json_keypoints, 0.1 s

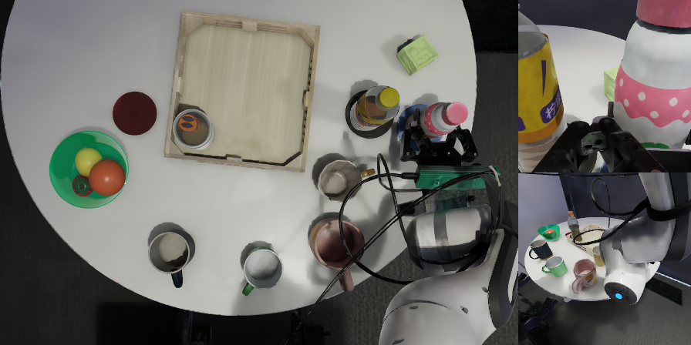R 711 -375 90, 95 2 -31, 1 -100 -2, 58. Camera 539 -33 1078, 5 -1 -100, 2 -100 1
{"arm": {"points": [597.1, -376.8, 127.3, 710.8, -335.4, 91.2, 711.8, -413.9, 89.8]}}

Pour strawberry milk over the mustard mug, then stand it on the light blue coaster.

{"arm": {"points": [597.7, -377.2, 120.8, 711.5, -356.3, 83.6, 712.0, -394.7, 83.4]}}
